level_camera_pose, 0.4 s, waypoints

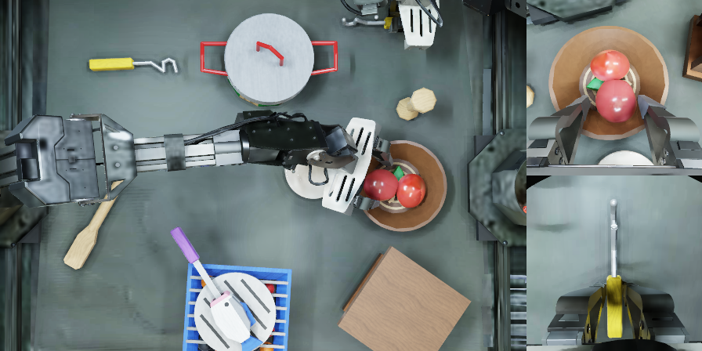R 237 831 299, -17 98 1, -1 -1 100, 17. L 206 803 13, 59 78 -22, -33 -2 -94, 60. Camera 844, 1 100 3, 100 -1 0
R559708325483598501499499600017 L552701253559578478467498406060

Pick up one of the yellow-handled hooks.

R560697325483598501499499600000 L548683255561576478467498405047
